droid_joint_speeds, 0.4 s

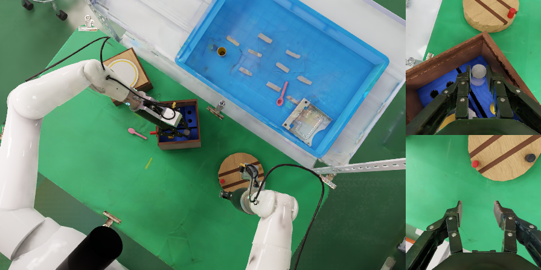R joints 136 -58 -116 60 -57 -84 90, 393 -206 188, -6 21 -98, 37 -90 -21, 49. L joints -115 58 127 -48 12 55 9, 485 54 129, 14 -68 -72, -98 -20 0, 24. Camera 329 -141 1539, 13 10 -99, 60 -80 0

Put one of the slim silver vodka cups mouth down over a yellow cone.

[0.00, 0.00, 0.00, 0.00, 0.00, 0.00, 0.00, 0.46, 0.02, 0.01, -0.01, 0.02, 0.00, 0.00, 0.01, 0.88]
